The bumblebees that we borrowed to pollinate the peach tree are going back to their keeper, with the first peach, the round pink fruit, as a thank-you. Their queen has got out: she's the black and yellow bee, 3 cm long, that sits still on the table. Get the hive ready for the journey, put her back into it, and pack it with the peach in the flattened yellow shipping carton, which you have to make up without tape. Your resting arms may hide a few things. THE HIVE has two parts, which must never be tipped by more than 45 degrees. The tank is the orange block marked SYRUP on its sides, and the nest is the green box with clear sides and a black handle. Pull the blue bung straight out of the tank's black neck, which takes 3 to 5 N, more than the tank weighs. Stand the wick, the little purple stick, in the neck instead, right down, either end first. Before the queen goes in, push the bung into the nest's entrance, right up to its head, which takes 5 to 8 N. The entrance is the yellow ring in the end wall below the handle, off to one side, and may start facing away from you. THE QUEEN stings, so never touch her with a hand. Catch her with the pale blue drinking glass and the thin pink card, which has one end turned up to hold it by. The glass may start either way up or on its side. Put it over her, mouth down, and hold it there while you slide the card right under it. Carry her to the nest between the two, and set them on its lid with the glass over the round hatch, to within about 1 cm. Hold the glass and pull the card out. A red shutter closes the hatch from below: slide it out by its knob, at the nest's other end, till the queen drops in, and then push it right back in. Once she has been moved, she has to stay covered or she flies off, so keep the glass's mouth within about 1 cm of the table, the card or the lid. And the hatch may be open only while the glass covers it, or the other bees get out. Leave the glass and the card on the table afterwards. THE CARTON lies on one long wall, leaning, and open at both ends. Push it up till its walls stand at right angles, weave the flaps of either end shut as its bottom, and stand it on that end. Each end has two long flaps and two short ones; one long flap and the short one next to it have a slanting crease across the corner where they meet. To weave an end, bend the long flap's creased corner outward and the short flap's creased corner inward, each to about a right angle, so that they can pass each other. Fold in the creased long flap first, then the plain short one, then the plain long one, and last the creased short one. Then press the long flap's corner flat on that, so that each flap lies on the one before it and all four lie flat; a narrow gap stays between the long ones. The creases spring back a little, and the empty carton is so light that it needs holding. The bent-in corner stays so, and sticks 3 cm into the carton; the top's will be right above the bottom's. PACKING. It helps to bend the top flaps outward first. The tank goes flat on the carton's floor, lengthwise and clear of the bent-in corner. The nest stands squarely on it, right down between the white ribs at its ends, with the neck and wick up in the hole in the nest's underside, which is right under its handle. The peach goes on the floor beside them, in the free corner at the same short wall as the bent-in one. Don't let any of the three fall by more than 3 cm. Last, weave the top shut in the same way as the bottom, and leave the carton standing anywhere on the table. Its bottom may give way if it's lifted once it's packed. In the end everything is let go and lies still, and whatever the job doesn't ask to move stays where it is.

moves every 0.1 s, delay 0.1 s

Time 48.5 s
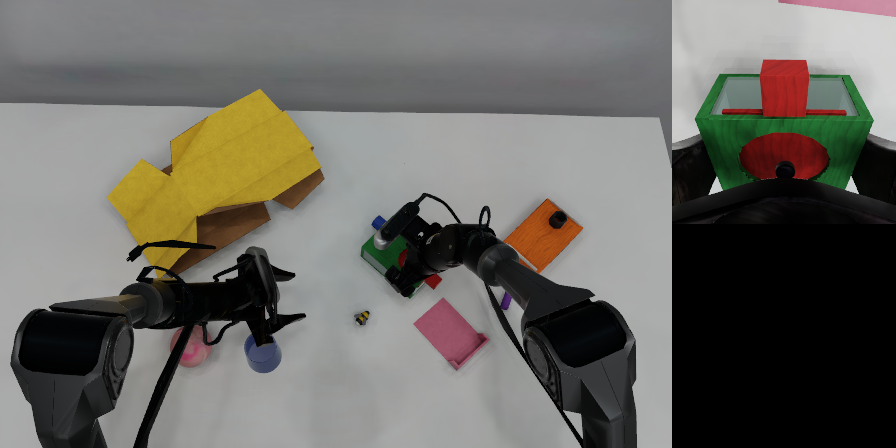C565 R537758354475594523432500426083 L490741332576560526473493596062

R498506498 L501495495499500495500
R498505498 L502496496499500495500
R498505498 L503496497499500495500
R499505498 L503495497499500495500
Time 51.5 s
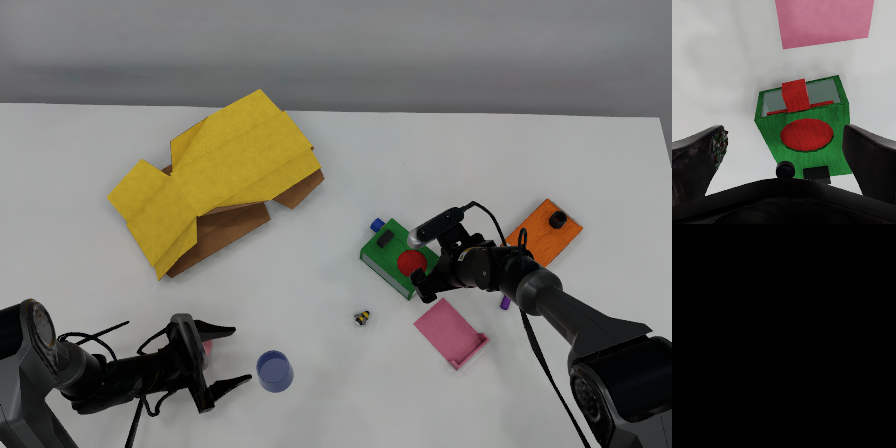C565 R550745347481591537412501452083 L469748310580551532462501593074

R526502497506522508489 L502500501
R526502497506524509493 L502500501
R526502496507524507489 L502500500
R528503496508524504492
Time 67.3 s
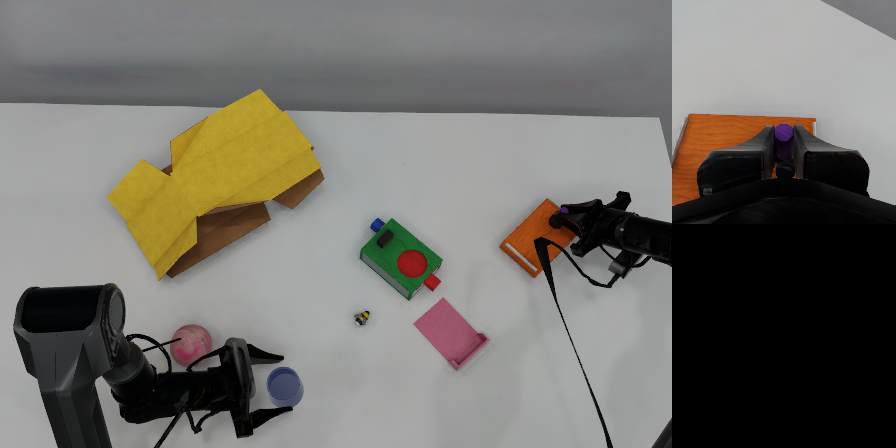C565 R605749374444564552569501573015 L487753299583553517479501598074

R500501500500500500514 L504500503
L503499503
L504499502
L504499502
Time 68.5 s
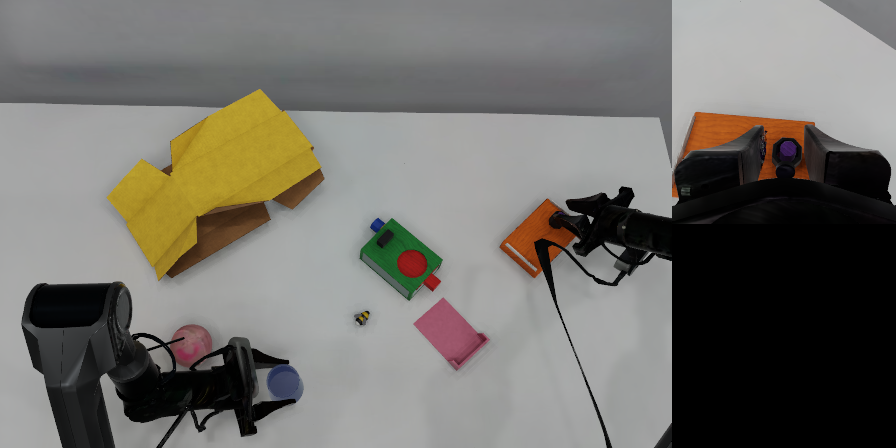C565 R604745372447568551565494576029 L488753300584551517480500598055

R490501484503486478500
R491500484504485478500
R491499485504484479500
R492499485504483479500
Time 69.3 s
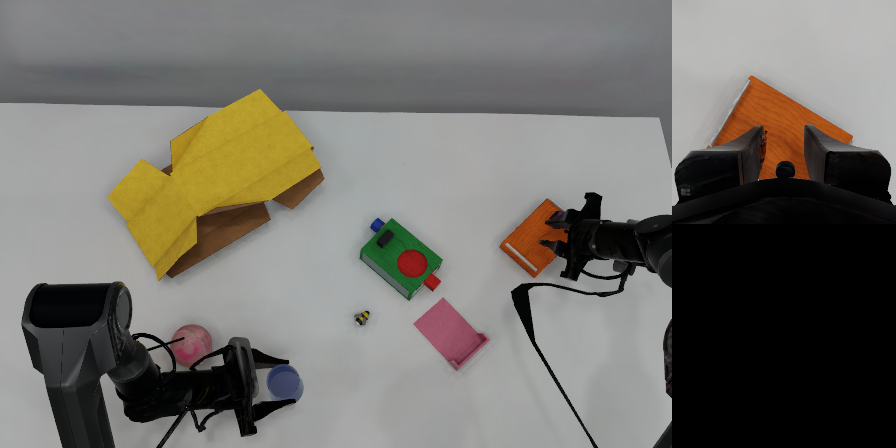C565 R597747362464584540528469591029 L488753300584551517480500598055

R493498486505482479500
R493498486505482480500
R493499486506481480500
R493499487506481481500
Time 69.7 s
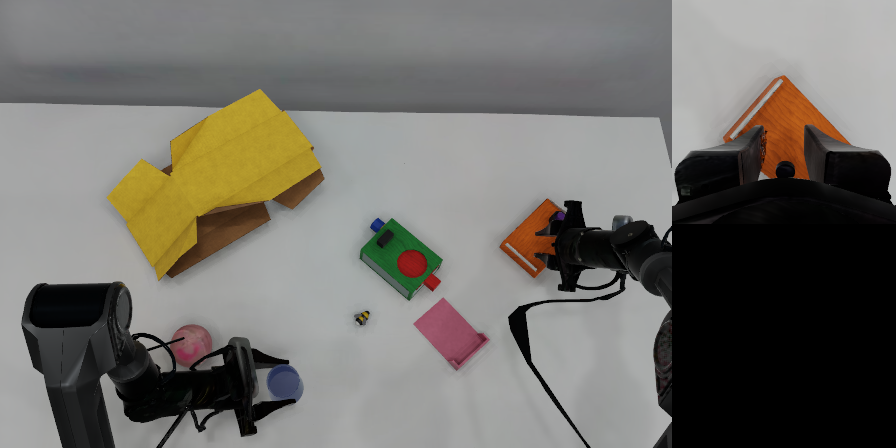C565 R594747358474589538504461592029 L488753300584551517480500598055

R493498487506480481500
R493498487506480481500
R493497488506480482500
R493497488507480482500
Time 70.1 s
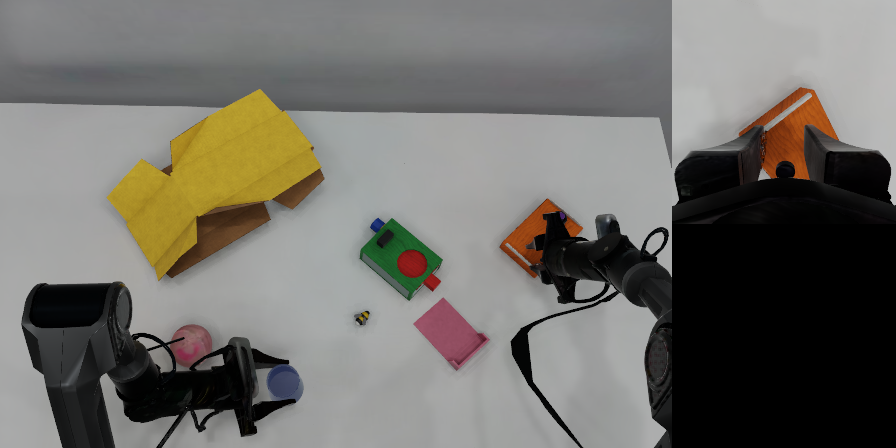C565 R591748353482591538477459588029 L488753300584551517480500598055

R493497488506479482500
R493497488506479482500
R492497488506479482500
R492497488506479483500
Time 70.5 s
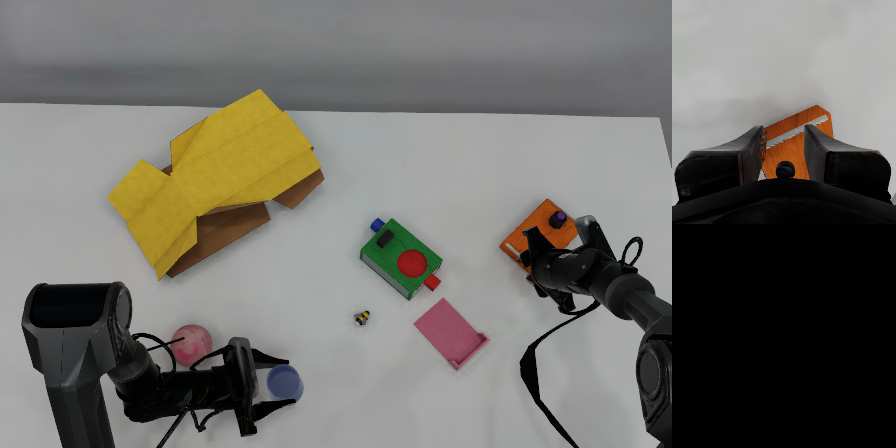C565 R588749348490592538452462579029 L488753300584551517480500598055

R491497488507479484500
R491497488507479485500
R490497488507478486500
R489497488507477487500
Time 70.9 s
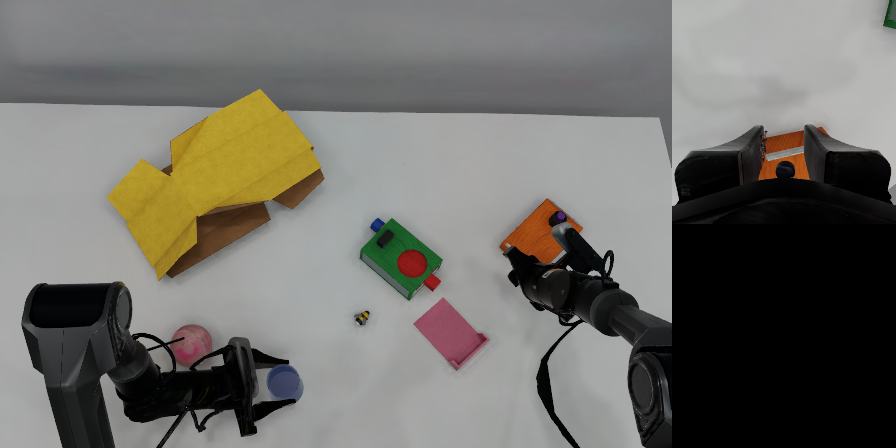C565 R584750343496591541427469561029 L488753300584551517480500598055

R489496489508477488500
R489496490508477488500
R490495492509476488500
R491495493509476488500
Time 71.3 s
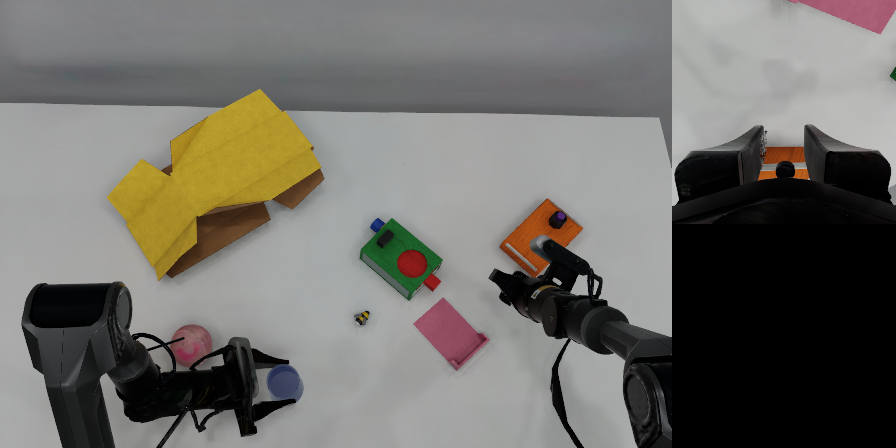C565 R581751338496589545411476540029 L488753300584551517480500598055

R490495491509475489505
R488496489509475490505
R485496487509474492511
R484496487509474493509
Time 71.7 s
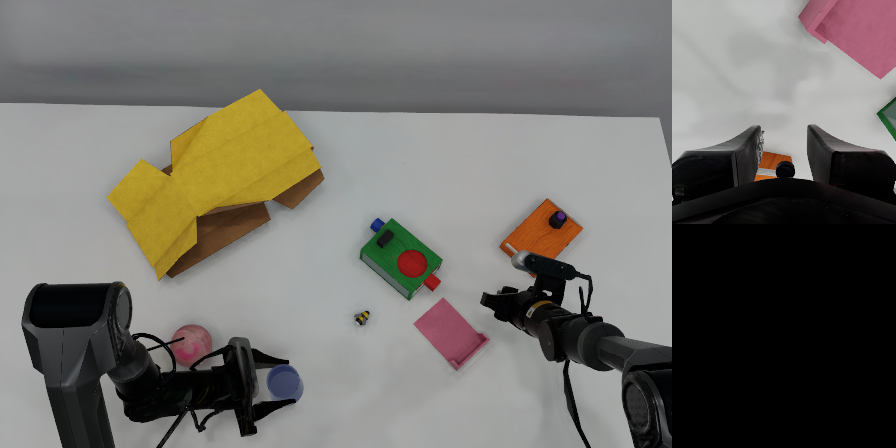C565 R579751334493587549402484514037 L488753300584551517480500598055

R483496487509474494517
R483496486509474494513
R482496485509474494522
R482496485509474494516
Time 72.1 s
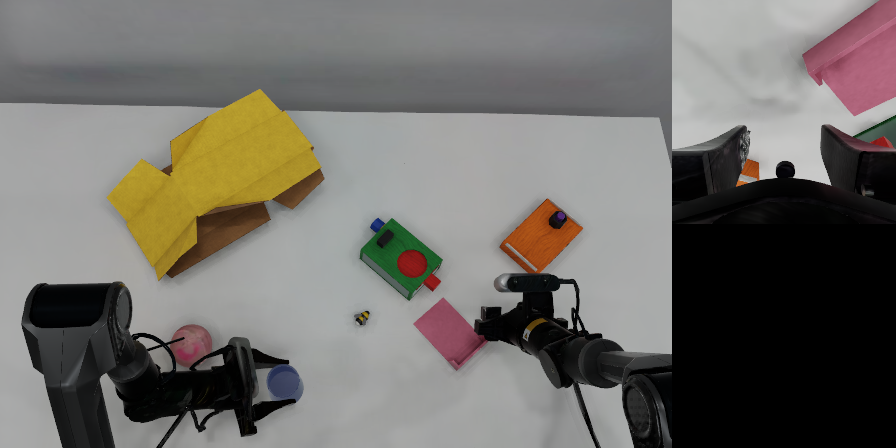C565 R574752329485584552401490487062 L488753300584551517480500598055

R482497485509474495522
R481497484509473496515
R481497483508474497515
R483498484506477498508
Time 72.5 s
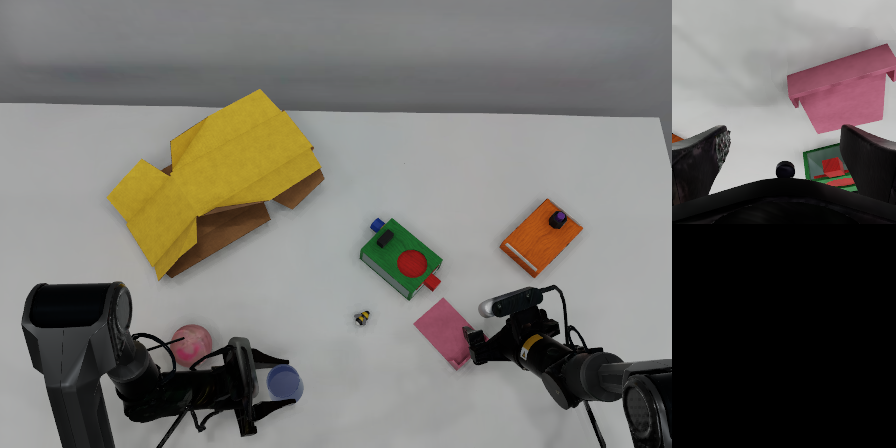C565 R570752325476581553407496463085 L488753300584551517480500598055

R486499485505481499500
R489500487504485500500
R490501488503487501500
R491501489502489501500
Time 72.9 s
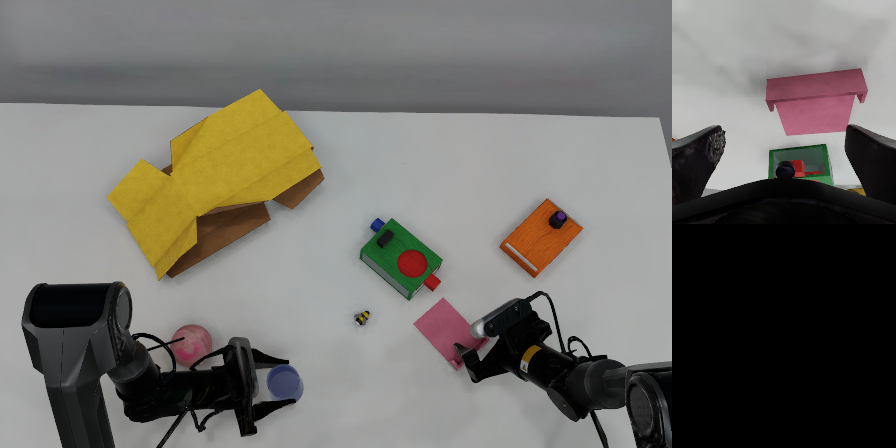C565 R566751320466579551417500445091 L488753300584551517480500598055

R491501490501490501500
R491501490501490501500
R492501490501490501500
R494501491501493501500
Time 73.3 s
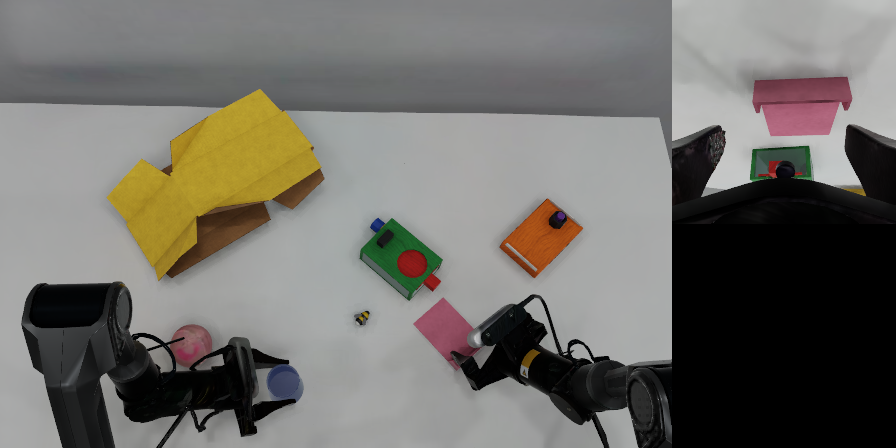C565 R564752319462578549421501438091 L488753300584551517480500598055

R496500493501495501500
R497500495
R497500496
R497500496
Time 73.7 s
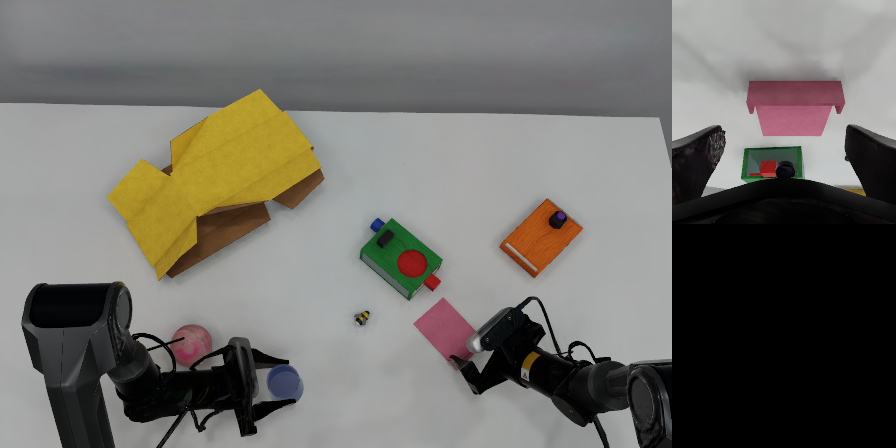C565 R563752318460578549424501435091 L488753300584551517480500598055

R497500496
R498500497
R499500498
hold
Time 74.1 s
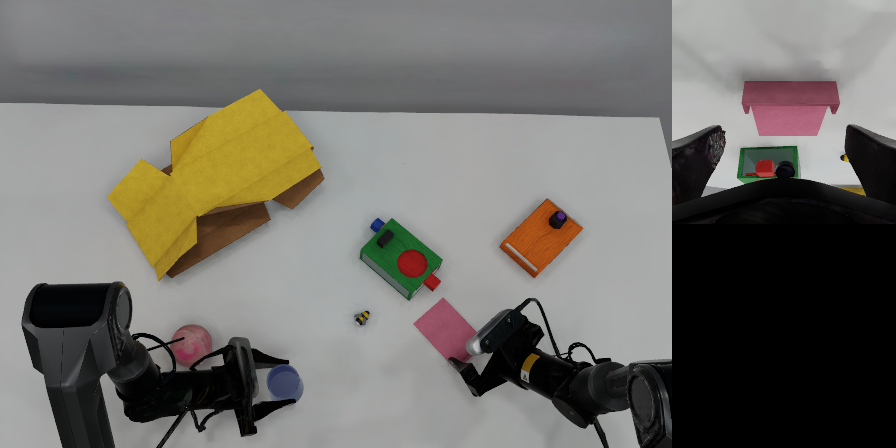C565 R563752317459577548425501434091 L488753300584551517480500598055

hold
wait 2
R499508500 L500485500
R499517500 L500470500
R499515500 L500473499
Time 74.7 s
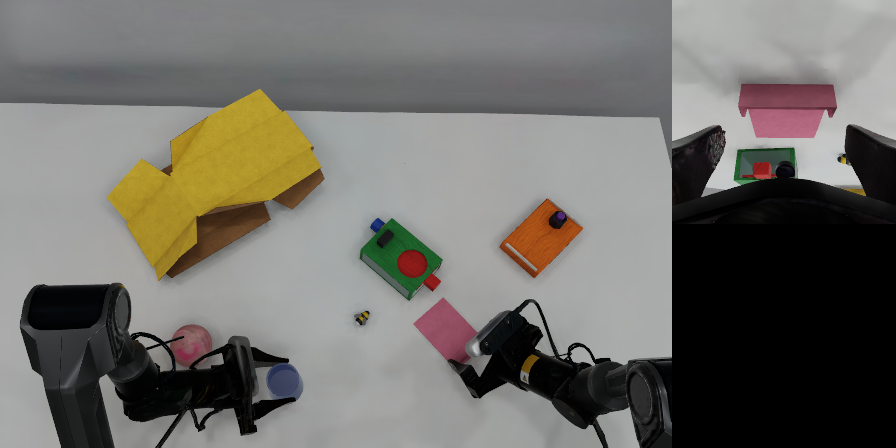C565 R562754316458578547426500433091 L488750302584550520478499598055

R500514502 L503479498
R500514502 L506485499
R500512502 L515487511
R500508503 L522490522
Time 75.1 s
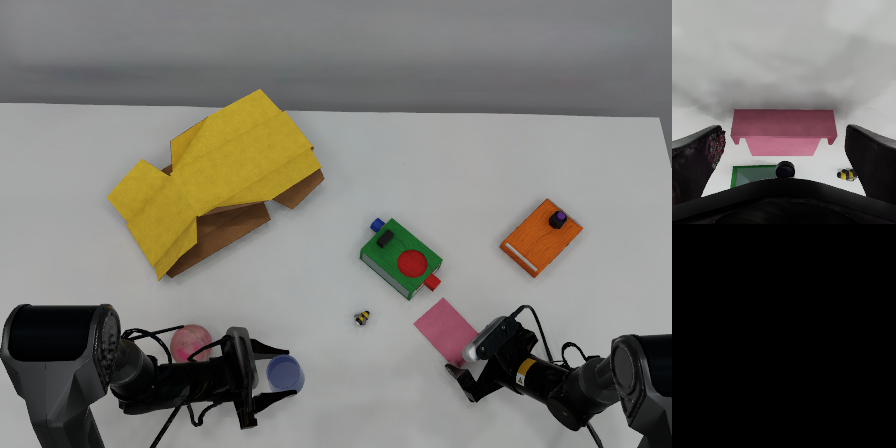C565 R562759316458578546426500433091 L490744302584550518479501598055

R500504504 L525492528
R500502504 L525492532500499500490
R500500504 L526492534
R500499504 L526492535
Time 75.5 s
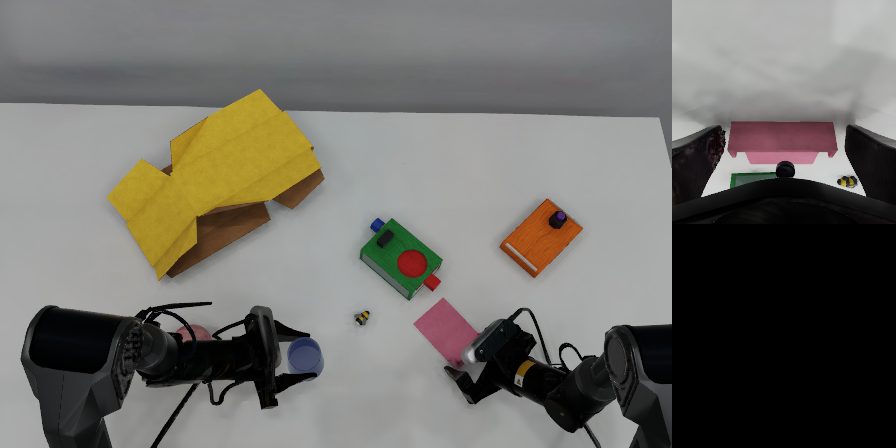C565 R562761315458578547426500433091 L498742309585551516481500598055

R500499504 L528493535
R500499504 L528495534499497500490
R500499504 L526497531498497500490
R500499503 L518499522
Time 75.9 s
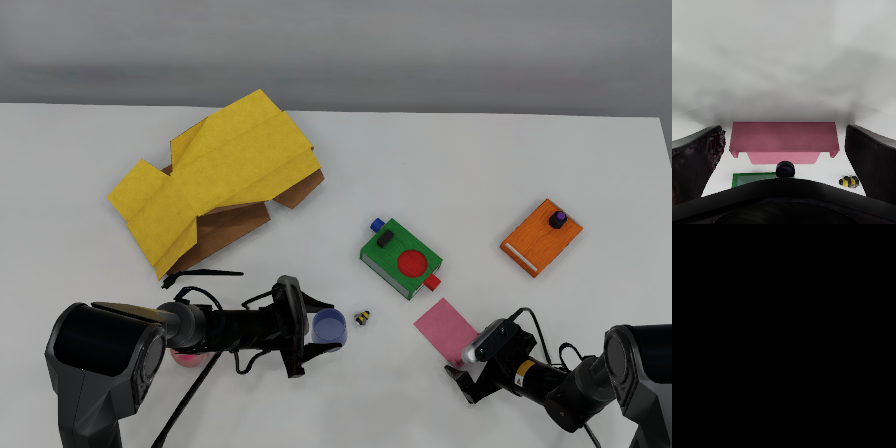C565 R562761316458578547425500434091 L508740322585550517480500598055

R500499502501501500460 L516502517
R500499501500501500460 L516504513
R500500501500501500460 L516504512
R500500500500500500460 L514503512
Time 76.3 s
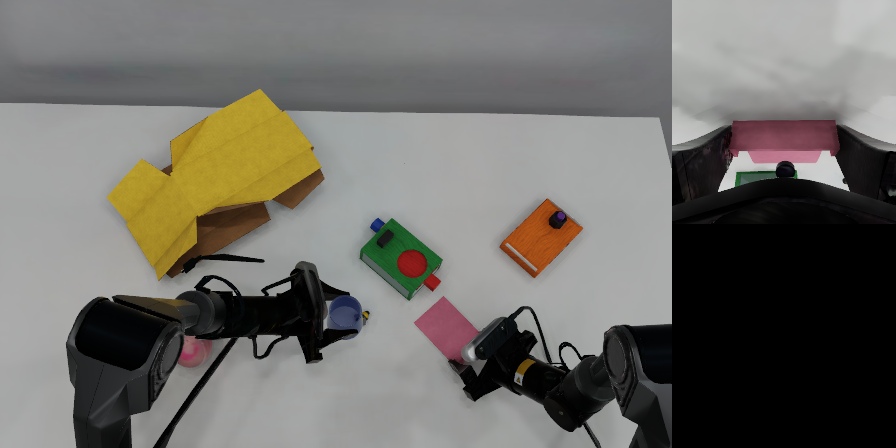C565 R562760317459577548424500434074 L513741325585550517480501598055

R500500500500500500460 L512502511
R500500500500500500460 L509502510
L508501509
L508501509
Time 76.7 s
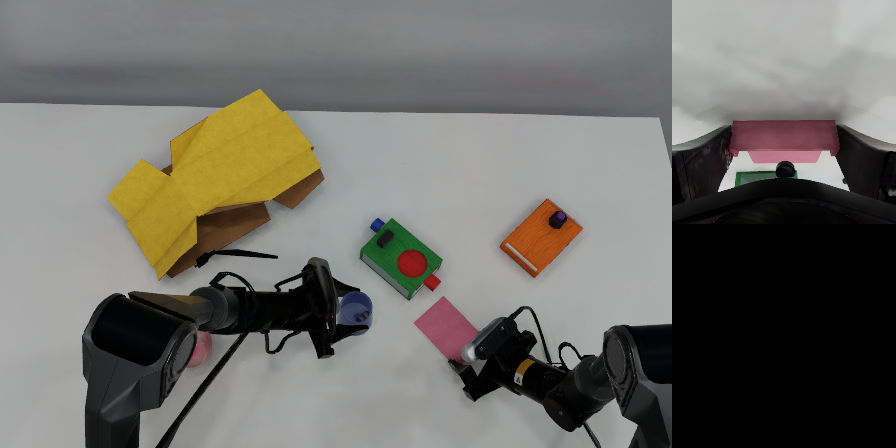C565 R562760317459577548424500435074 L517743327584551517480501598055

L508500509
L507500508
L505499507
L502498506
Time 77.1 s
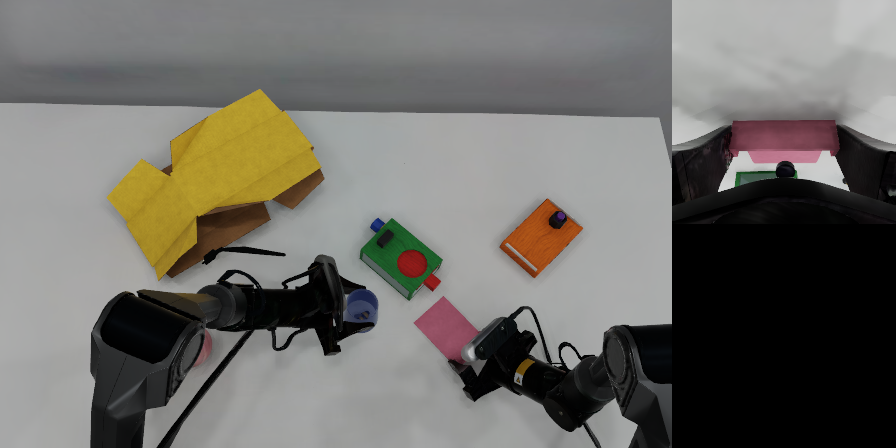C565 R562760317459577548424500435074 L519744328584551517480501598055

L501498505
L500498505
L500498504
L500498504
L500498504
L501498503
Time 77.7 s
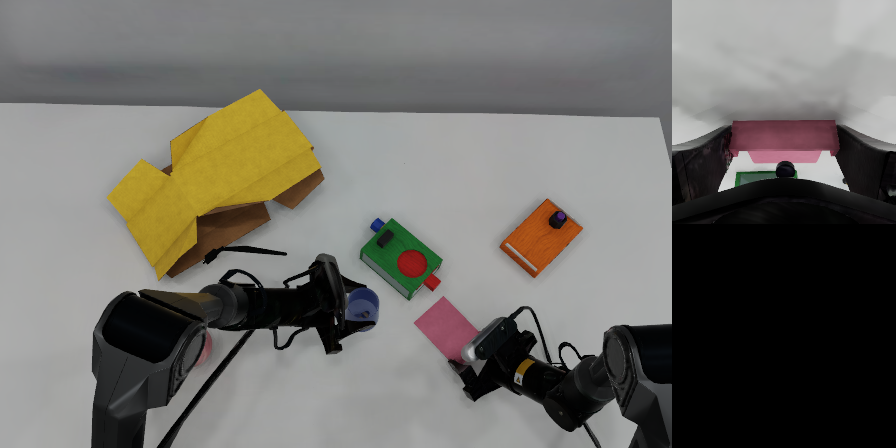C565 R562760317459577548424500435074 L519744329584551518478501598055

L501498502
hold
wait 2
R499488499 L501504500
R498477498 L502509500500500498490
